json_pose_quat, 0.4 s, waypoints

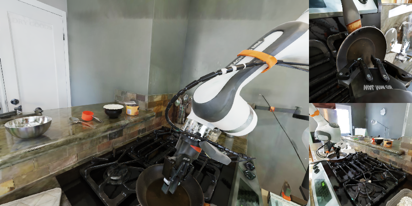R 375 205 92, 13 47 -87, 23 84 49, 33. Camera 230 501 417, 60 -78 -19, -78 -62 8
{"arm": {"position": [0.375, 0.205, 0.092], "rotation": [0.033, 0.129, 0.959, 0.250], "gripper": 0.033}}

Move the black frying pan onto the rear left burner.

{"arm": {"position": [0.362, 0.154, 0.136], "rotation": [0.032, 0.129, 0.959, 0.250]}}
